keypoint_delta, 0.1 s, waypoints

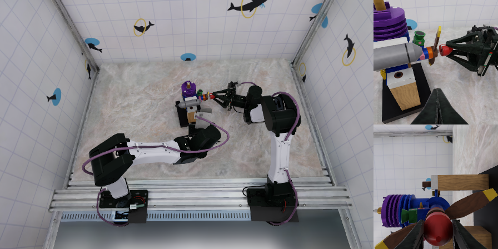R 95 832 621, -95 0 30, -1 100 -1, 27. L 37 766 464, 14 29 95, 99 -1 -15, 0. Camera 945, -4 87 49, 100 4 0

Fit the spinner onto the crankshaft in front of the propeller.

R494501498501505502501490502 L500501500500499501500499501
